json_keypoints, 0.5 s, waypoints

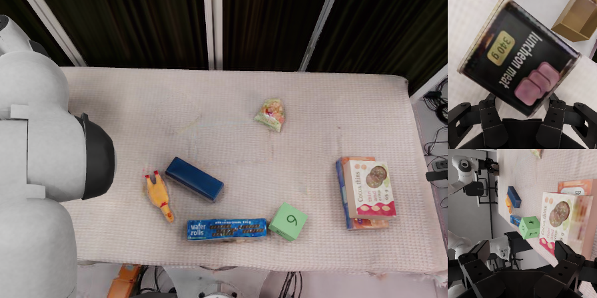R 412 -465 208, -11 90 -42, 4 -42 -91, 85. L 626 511 23, -2 2 -100, 84 54 -1, 55. Camera 181 -4 868, 36 1 -93, 6 -100 1
{"right": {"points": [424.9, -572.9, 259.0, 409.8, -442.9, 255.5, 414.4, -487.2, 160.5]}, "left": {"points": [628.6, 508.5, 142.9, 657.7, 531.2, 22.6, 594.5, 490.7, 23.2]}}

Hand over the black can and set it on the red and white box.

{"right": {"points": [424.4, -570.9, 261.6, 410.6, -440.7, 259.2, 414.8, -484.3, 163.8]}, "left": {"points": [621.5, 507.2, 144.8, 652.7, 526.6, 24.7, 589.6, 486.8, 25.0]}}
